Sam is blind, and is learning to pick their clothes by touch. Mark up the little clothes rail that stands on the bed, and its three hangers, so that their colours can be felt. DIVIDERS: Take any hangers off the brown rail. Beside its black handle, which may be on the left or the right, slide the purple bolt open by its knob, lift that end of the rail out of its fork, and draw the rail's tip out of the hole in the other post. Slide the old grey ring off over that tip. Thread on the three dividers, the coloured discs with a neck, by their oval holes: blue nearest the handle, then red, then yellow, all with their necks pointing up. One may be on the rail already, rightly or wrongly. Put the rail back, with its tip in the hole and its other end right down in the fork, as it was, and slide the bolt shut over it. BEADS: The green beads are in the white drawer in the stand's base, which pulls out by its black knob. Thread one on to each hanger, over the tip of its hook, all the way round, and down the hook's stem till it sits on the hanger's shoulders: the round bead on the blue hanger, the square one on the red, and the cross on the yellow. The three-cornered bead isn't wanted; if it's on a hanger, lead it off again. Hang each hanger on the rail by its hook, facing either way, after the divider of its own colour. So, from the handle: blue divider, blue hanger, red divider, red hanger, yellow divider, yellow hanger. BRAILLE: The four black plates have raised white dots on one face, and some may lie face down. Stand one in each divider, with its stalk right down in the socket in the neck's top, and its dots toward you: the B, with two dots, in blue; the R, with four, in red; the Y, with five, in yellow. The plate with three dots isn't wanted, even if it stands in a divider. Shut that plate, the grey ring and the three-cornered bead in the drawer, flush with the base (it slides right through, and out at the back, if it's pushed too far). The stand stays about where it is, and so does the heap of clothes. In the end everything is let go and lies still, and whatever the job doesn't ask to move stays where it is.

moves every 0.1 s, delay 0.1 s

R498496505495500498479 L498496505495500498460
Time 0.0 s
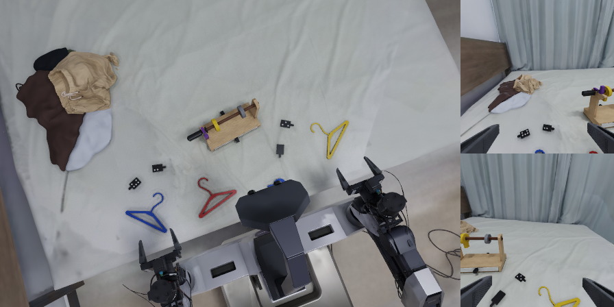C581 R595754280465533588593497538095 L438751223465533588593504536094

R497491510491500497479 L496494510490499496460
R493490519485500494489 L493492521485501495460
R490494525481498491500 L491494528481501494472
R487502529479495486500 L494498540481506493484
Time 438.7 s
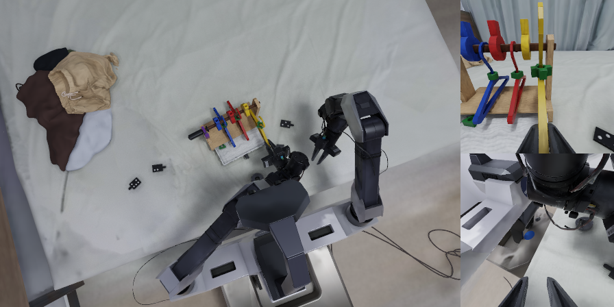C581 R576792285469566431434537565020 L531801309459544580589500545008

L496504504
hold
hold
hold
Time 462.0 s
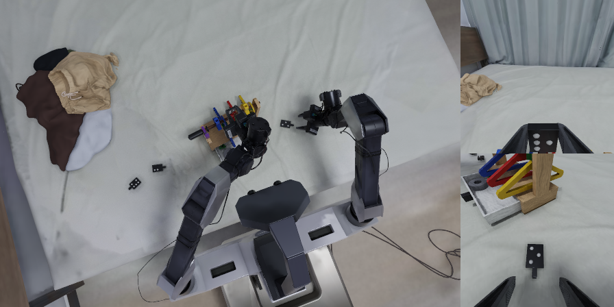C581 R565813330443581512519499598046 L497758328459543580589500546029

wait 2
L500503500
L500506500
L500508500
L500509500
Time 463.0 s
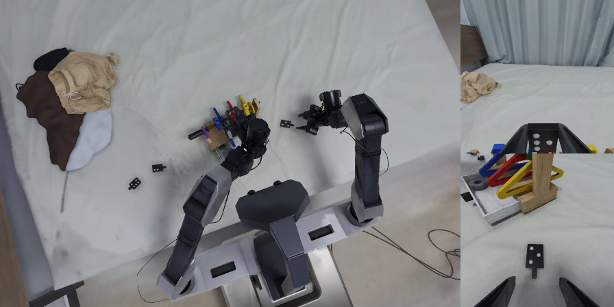C581 R565813330443581512519499598046 L497762328459543580589500546029

L500508500
L500508500
L500506500
L500506499
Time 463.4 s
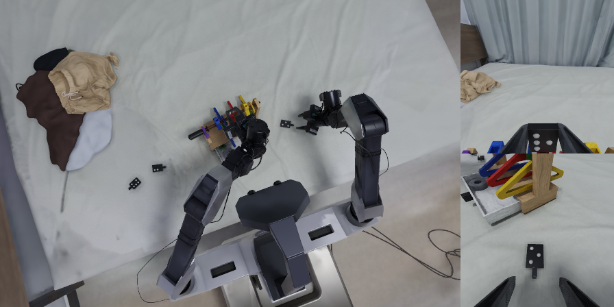C581 R565813330443581512519499598046 L497763328459543580589499546029

L500506499
L500506499
L500505499
L501506498
L500505499
L500500500500500500490
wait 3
R495506500 L500500500500500500514
R490512500 L500500500500500500514
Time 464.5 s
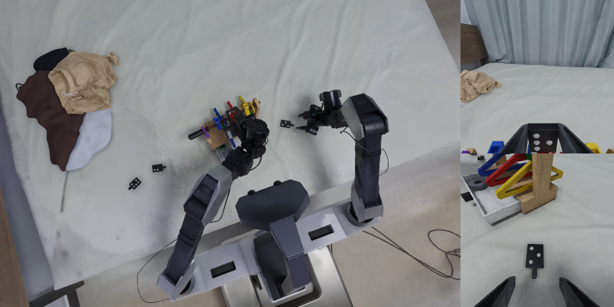C581 R565813330443581512519499598046 L497763328459542581589498546030

R484520499 L504495493500500500511
R481525499 L508486486
R484525499 L510481483
R489522498 L513479482502500498500
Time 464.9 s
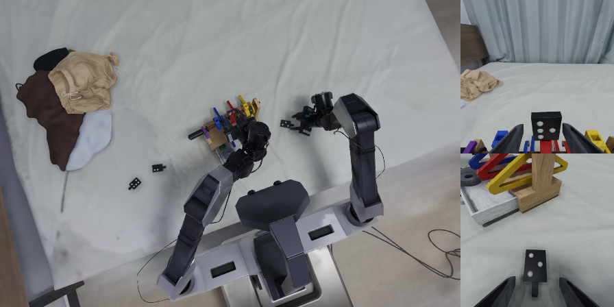C581 R559820330443581512520499598046 L498764325458544580589501546041

R495515499 L507484490
R498511500 L504488497
R499505501500500500460 L501491500
R500502501500500500460 L500492500
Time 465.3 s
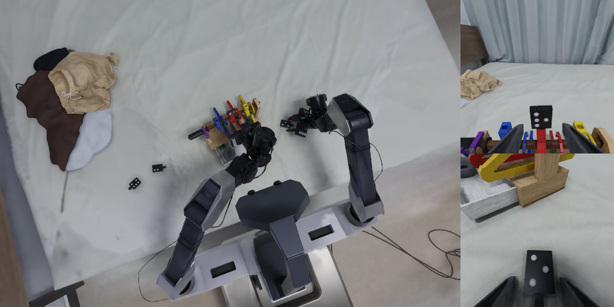C581 R557826330443581511519500598039 L501762321459544580589501545041

R501502500500500500467 L499492500
R501502500500500500471 L499492501
R501502500500500499471 L500493501
R501502499499500499471 L500496501
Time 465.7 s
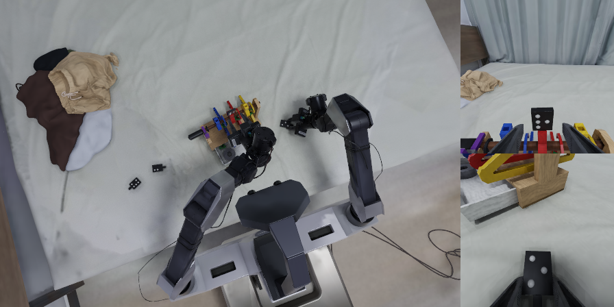C581 R557826330442581512519499598029 L500761321459544580589500546041

R501502500
R501502500
hold
R501501499
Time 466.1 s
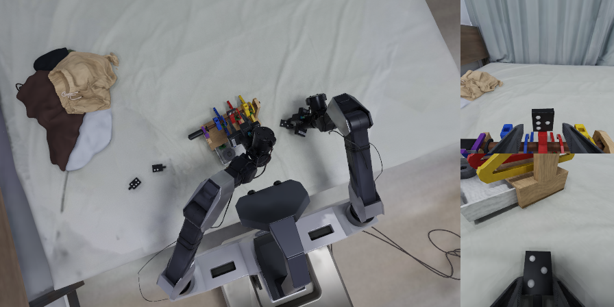C581 R557826330443581511519500598029 L500760321459543580589500546041

R501502499
R501502499
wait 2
R501485495499501499490 L489493494497501498506
R502469491498502498490 L477485488493501496506
R496452476497508495490 L456486485488500495500
R488440468498512494490 L439493487485499494500
R476444459499517494490 L430505486483496493500
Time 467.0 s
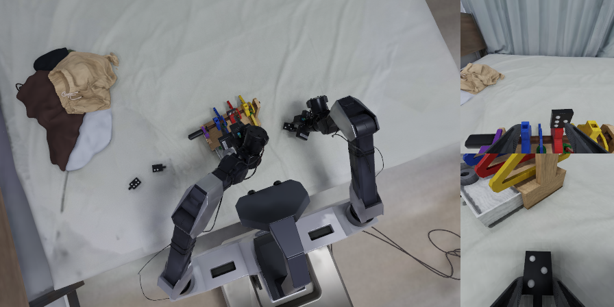C581 R559817323452587511529504595029 L491758316464556575590500544047

R470453458501523492490 L431513485483493492500
R458466464505525497490 L435519482483492492500
R451475472509526502490 L437522481483491491500
R438489482510526508490 L439525476482488488500
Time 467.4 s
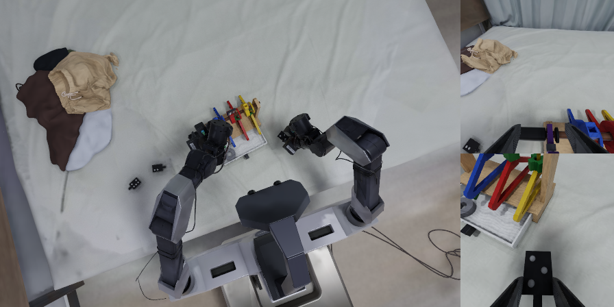C581 R549803310470591530566497575029 L467764310468577556587500550047

R428501487510525513490 L440525473482486487500
R437521496508517511490 L442527471482483485500
R451536501504509507490 L443528469482480483500
R478532502500505502490 L446528468483477480500
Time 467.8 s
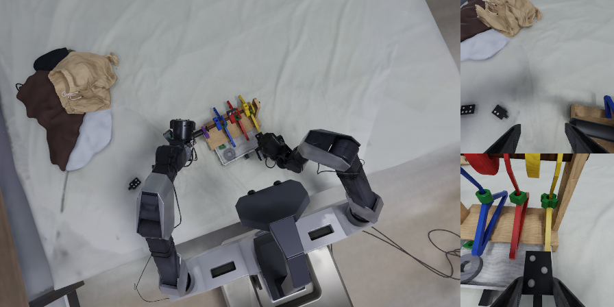C581 R525805309472581552587499549029 L447775299480594529575496566047

R494521499 L448529466483475478500
R500506499 L451528470485473478500
L454528474487471478500
R498497501 L458531480489470478500
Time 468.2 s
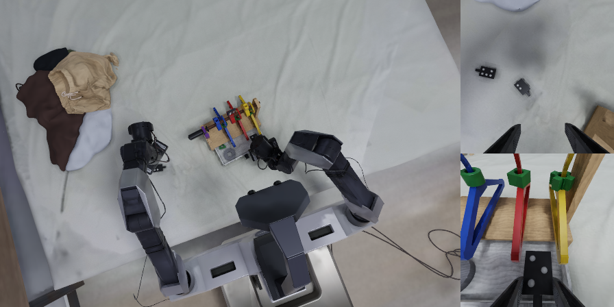C581 R522812309474581552589499546029 L430784288507600506547492588047

R498497501 L459533483490469478500
R498497501 L462543487491470478500
R499498501 L463552490491470478500
R499498501 L475556493493478484500
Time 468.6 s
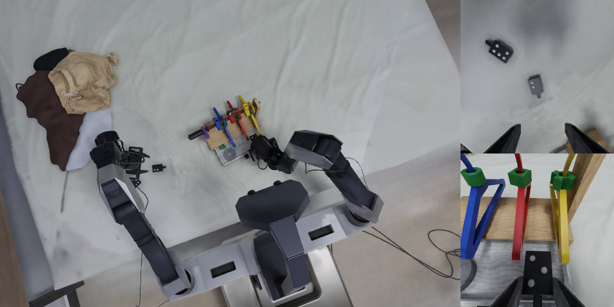C581 R522812309473581552588500547029 L416796284536593505505493600047

R500498501 L487557495494486490500
L501537497496494494500
L505520498498499498500
L504507499
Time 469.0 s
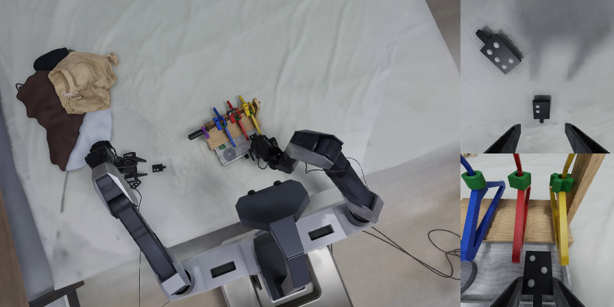C581 R522812309473581552589500546029 L411812283546588506487500599047

L503501500
hold
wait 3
R498503504
R496507507
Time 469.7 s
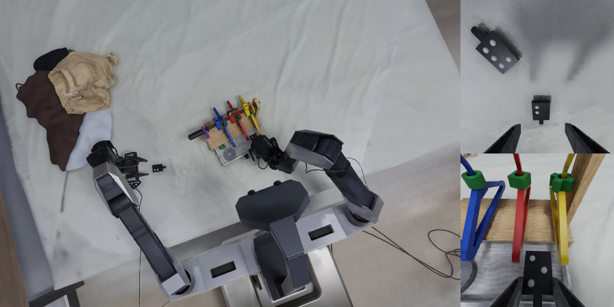C581 R522812309473581552589500546029 L412813283546588506487500599047

R496515509
R497523506
R499524503
R501521500
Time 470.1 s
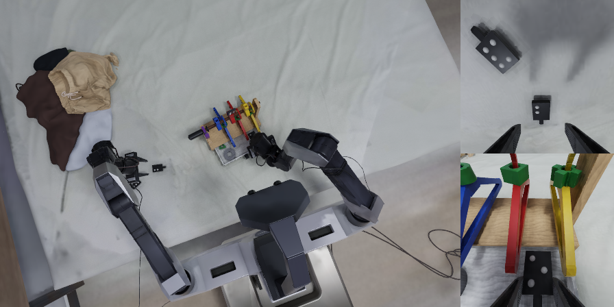C581 R520817312472581552589501546029 L412813283546588506487500599047

R501515499
R500511499
R499506500
R499503500
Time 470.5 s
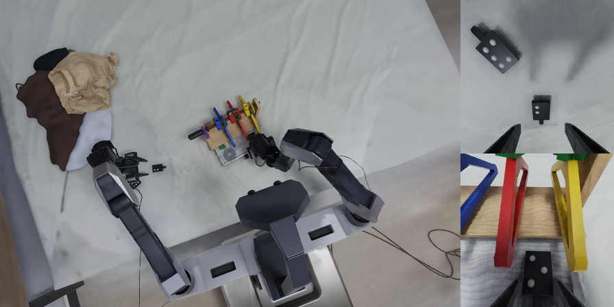C581 R521821312473581552589501546029 L412813283546588506487500599047

hold
hold
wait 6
R500500500500499500514 L505506501
R500500500500499500508 L510511502
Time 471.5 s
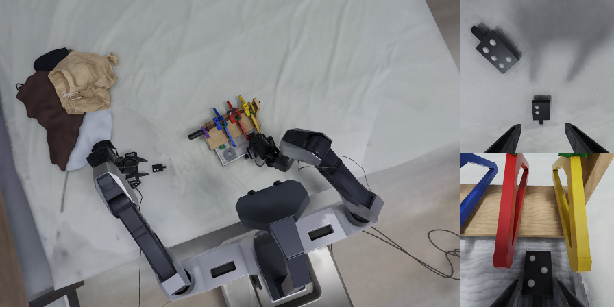C581 R520822312472581552588500547029 L412813283546588506487500599047

R502492496500500500505 L516520501500500499500
R504485493 L519526500
R503478493 L515525499
R500475493 L511522499
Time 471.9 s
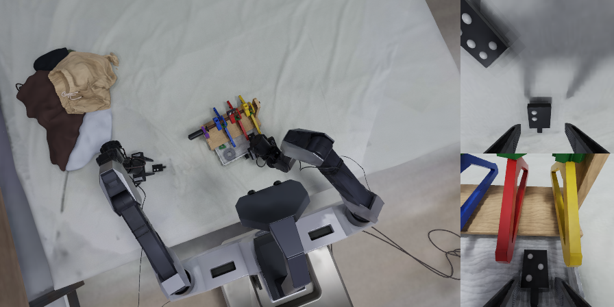C581 R522819311473581552588499547037 L418821284546588508486499599047

R500483496 L505516499
R499492498 L503511498
R500497498 L501506498499499500460
R501499498 L501503499499499500460
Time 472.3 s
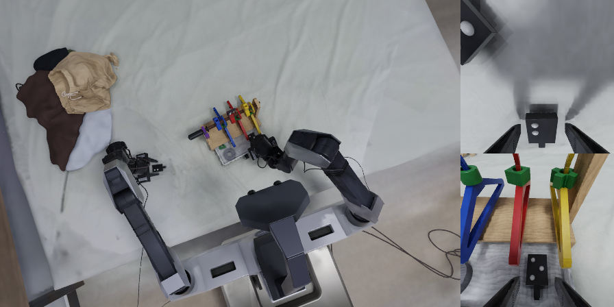C581 R521814310472581552588500547037 L420826284547588507486499599040

R500500498 L501502499500500500467
L500502500500500500471
L500502500500500500471
L501502499500500500471
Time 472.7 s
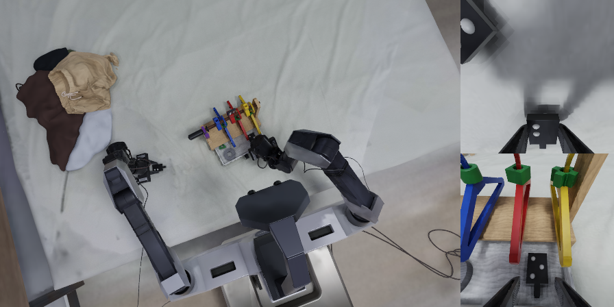C581 R522814310472581552588500547037 L420826284547588508485499599029

L501502499
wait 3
R510491497499499500500 L502485496500503502490
R520482494 L504469492501507504490
R531468494499497500500 L519455484502517512490
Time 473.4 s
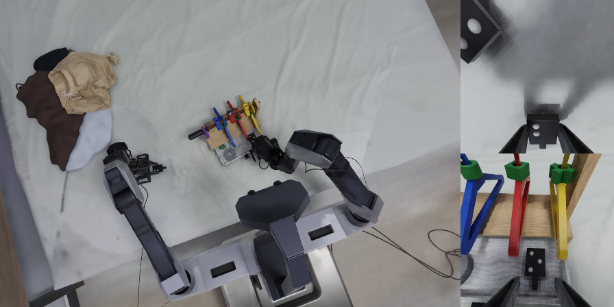C581 R524813308473582550588500548037 L420825282546589505488500599029

R538459496500496500500 L531447481503525520490
R542455505500495500500 L544449486504531522490
R541454511499493501500 L546456492506533523490
R522468525500495502500 L545463501508532524490
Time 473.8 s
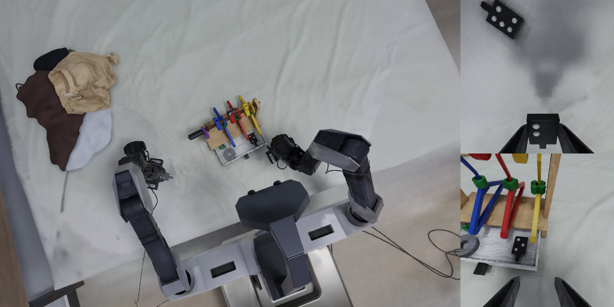C581 R539800305470584545583499556037 L431810274519598494523501597029

R503482535502497502500 L545467507510532523490
R496495525 L548465518514531523490
R500500511 L551464524516529522490
R501502502 L556460531519526519490
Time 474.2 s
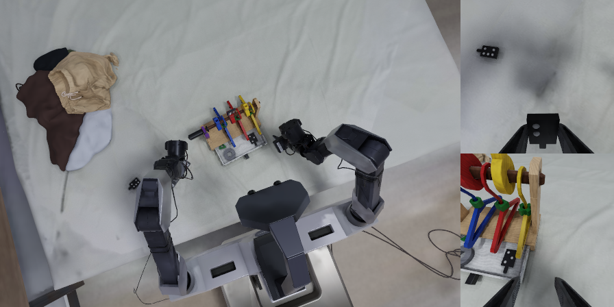C581 R541794314467583545580500559037 L447799278482598507560505580029

L557459533521523517490
L558460531520520514490
L558461528519517512490
L558461526520514510490
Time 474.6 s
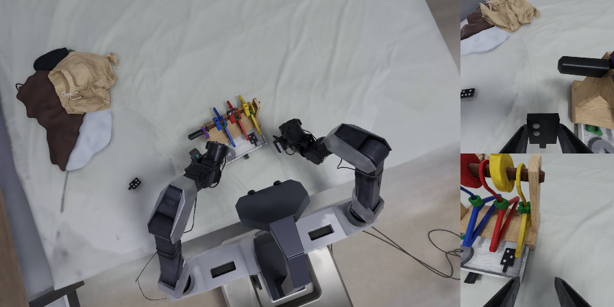C581 R542794314467583544580500560037 L467784290464584540580505560029

L558462523519512508490
L557461522518510507490
L556460522518508506490
L553463527518505507490
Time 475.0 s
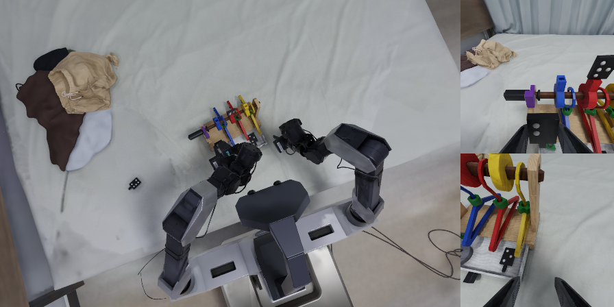C581 R542794314467583544580500560037 L489769300462564566587502549029

L549465532518502507490
L524483527511501504490
L499499520504500502490
L488505512
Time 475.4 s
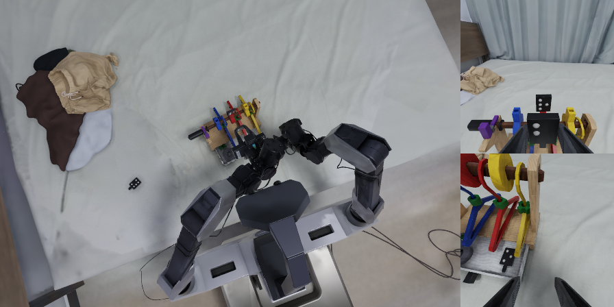C581 R542794314467583544580500560037 L504758311461546579589499545029

L490505506
L495502502
L497500501
L497498501
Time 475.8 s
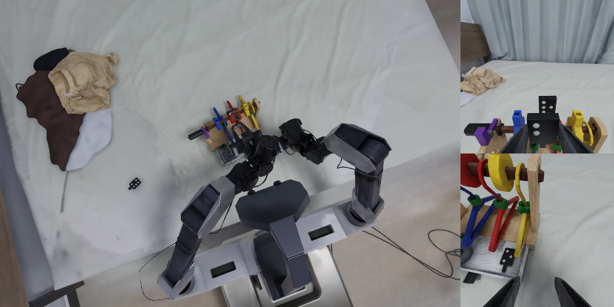C581 R542794314467583544580500560037 L502760313459546579589499546029

L497497501
L497497501
L497497501
L498498500
L498498500
L498499500
hold
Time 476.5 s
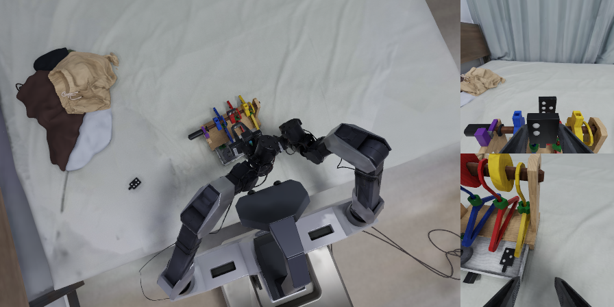C581 R542794314467583544580500560037 L502759313459546579589499546029

hold
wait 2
L493499503
L487498506
L478497510500500499490
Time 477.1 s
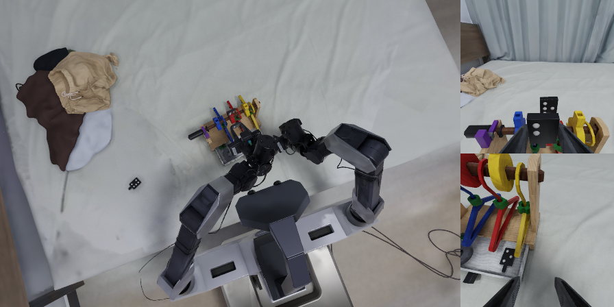C581 R542794314467583544580500560037 L500759314460546579589500545029

L473497513499500499490
L469497513
L469498513499500500490
L475500510
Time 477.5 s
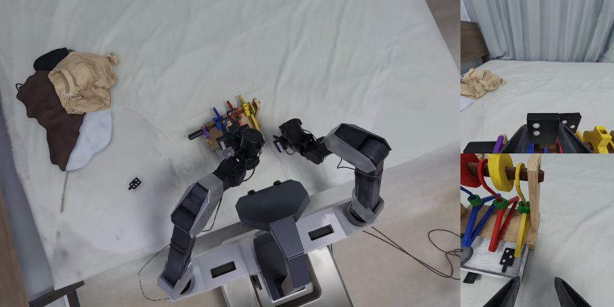C581 R542794314467583544580500560037 L491759318461548579590500544029

L480500508
L490503504
L496507501
L500506500
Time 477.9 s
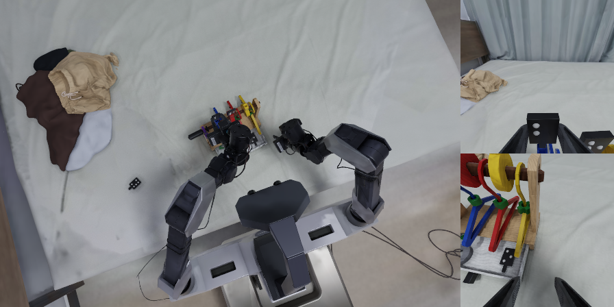C581 R542794314467583544580500560037 L484759321461548579590500544029

L501504500
L501502500
hold
hold
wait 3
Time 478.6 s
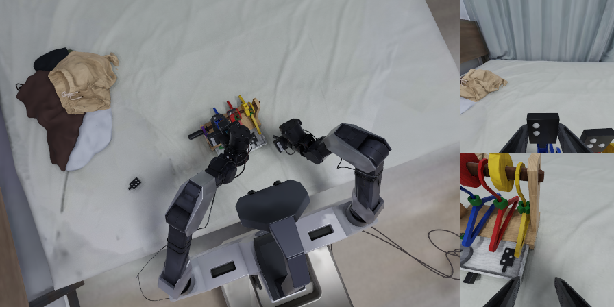C581 R542794314467583544580500560037 L484760321461548579590500544029

hold
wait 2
L500503500
L500506500
L500508500
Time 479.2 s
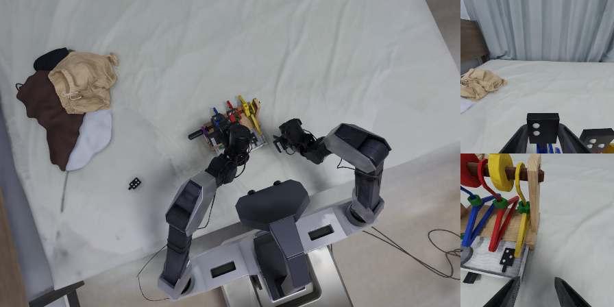C581 R542794314467583544580500560037 L485761321461547579590500544029

L499510500
L499509500
L499509500
L499509500
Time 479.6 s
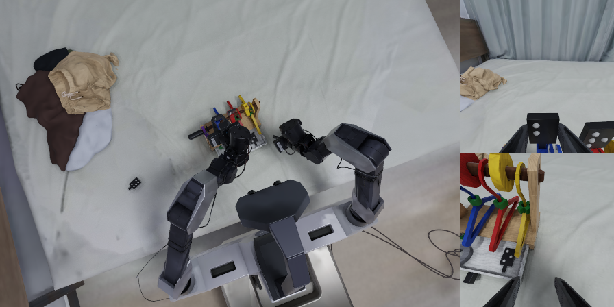C581 R542794314467583544580500560037 L485764321461547579590500544029

L499509500
L499509500
L500509500
L499507499
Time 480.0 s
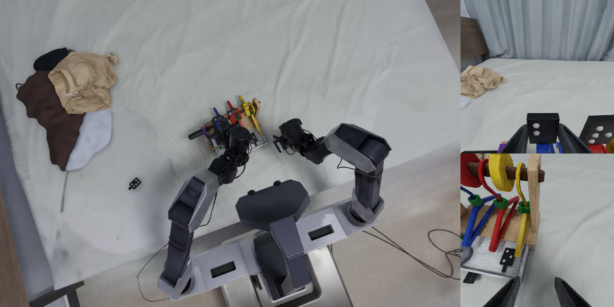C581 R542794314467583544580500560037 L485766321461547579589499545029

L500506498
L500506498
L500506498
L500506498
L500506498
L500506498
L500500500500500500490
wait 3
L500500500500500500514
L500500500500500500514
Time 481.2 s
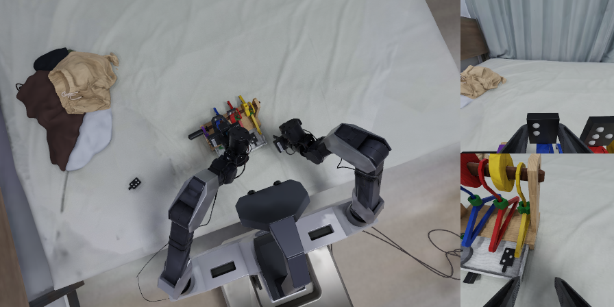C581 R542794314467583544580500560037 L484766322461547579589499545030

L500500500500500500511
L499496502
L499494502
L499494501
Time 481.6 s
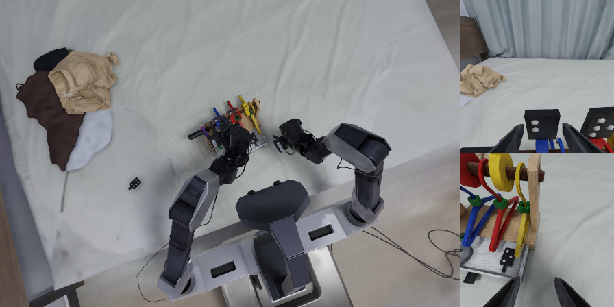C581 R542794314467583544580500560037 L485768321461548579590500544041

L499495501
L503492494
L507490486
L510481476498501501506
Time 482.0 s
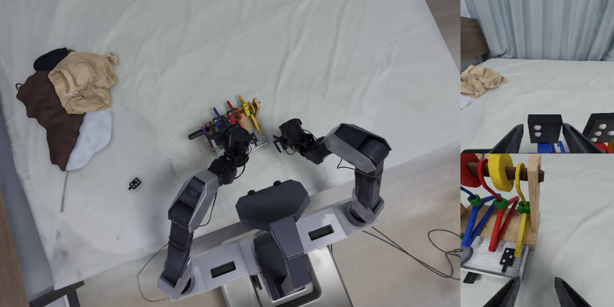C581 R542794314467583544580500560037 L484766320460547579589500545041

L512474470496502503506
L487479471487506511500
L464490474477510519500
L445503480472510521500
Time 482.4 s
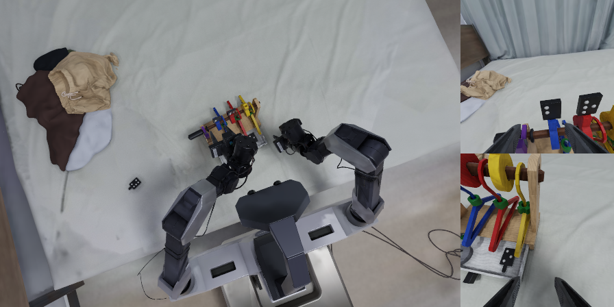C581 R542794314467583544580500560037 L483761309459553574591517538047

L440510484472509519500
L438518484471509517500
L439522482470509515500
L439525480469508512500
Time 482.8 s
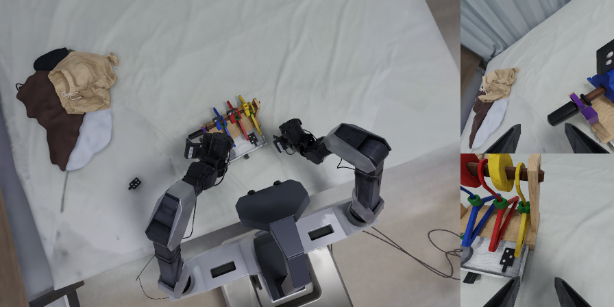C581 R542794314467583544580500560037 L462767302454569555585552506047

L440527478468508510500
L440529476468508507500
L442531475468507504500
L443532473468507500500
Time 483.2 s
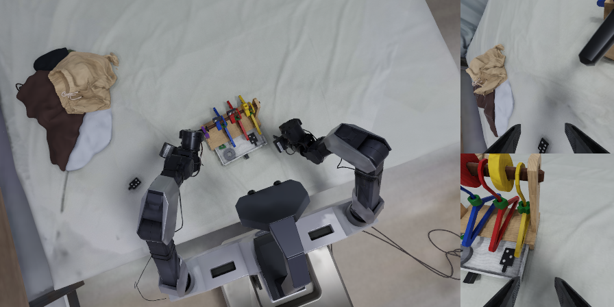C581 R542794314467583544580500560037 L440778293451582528575557467047

L444533471469507496500
L445535470471506493500
L447537470473505491500
L450543471476503489500
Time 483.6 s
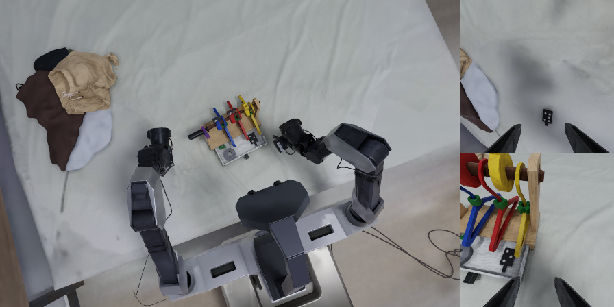C581 R542794314467583544580500560037 L420790282459591498571531437047

L453548472478502487500
L464549478484501490500
L474549483490500493500
L488534489494500496500
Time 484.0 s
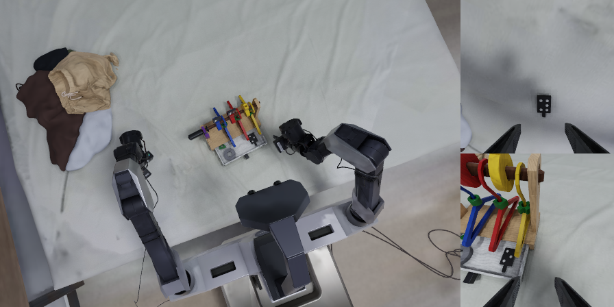C581 R542794314467583544580500560037 L404806274471593477570504429047

L496519493497499499500
L499507498
L500502499
hold
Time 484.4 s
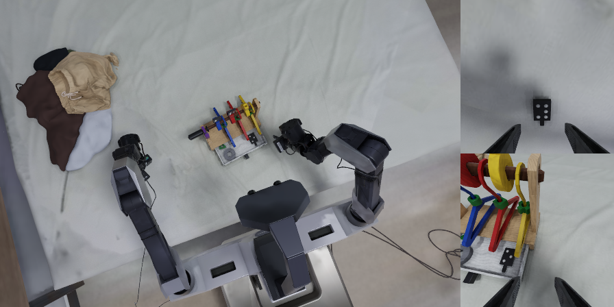C581 R542794314467583544580500560037 L402812272473593474570500429047

hold
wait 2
L498507497
L495514494
L491523489
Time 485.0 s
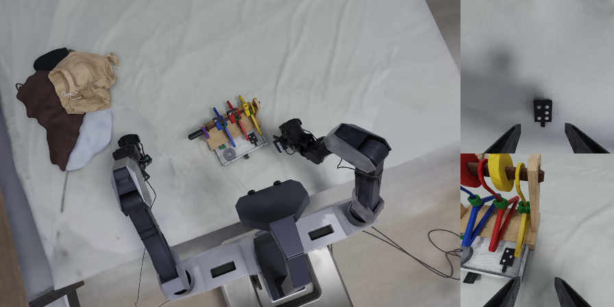C581 R542794314467583544580500560036 L401814272473593475570501429047

L490529486
L493527488
L496523492
L498516496
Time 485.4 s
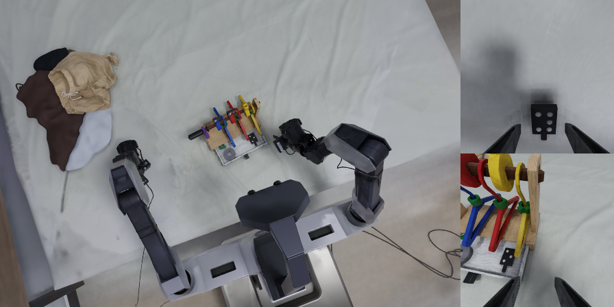C581 R542794314467583544580500560036 L398823269473593475570501429047

L499512497
L500506498500500499460
L500503499500500499460
L500503499500500500467
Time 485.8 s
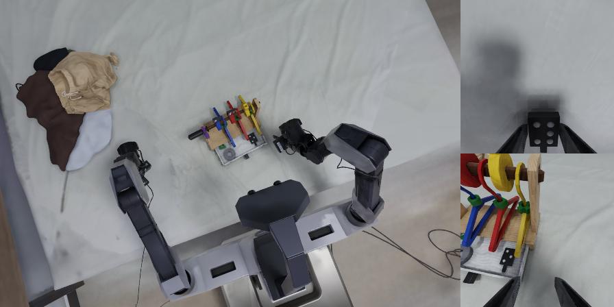C581 R542794314467583544580500560036 L397826268473593474570500429031

L500503499500500500471
L500503500500500500471
L499503500500500500471
L500502499
L500503499
L500502500
L500502500
L500502499
L500502499
L500502500
L500502500
R513490497499497500500 L503486499501499502490
R526480494499494500500 L507470499503499503490
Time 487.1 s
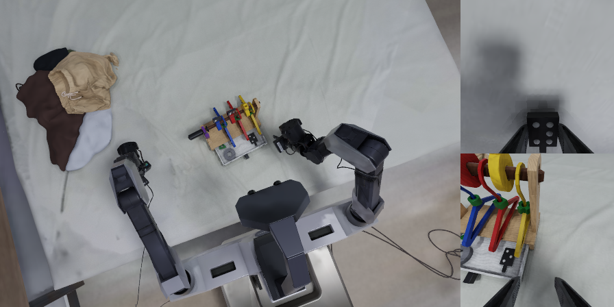C581 R542794314467584543579500561036 L398826268473593475570501429029

R533473493501495500500 L523453499507498508490
R533471492502496501500 L537443503512496514490
R520481494 L552446507516495515490
R508490499 L558452511520495516490
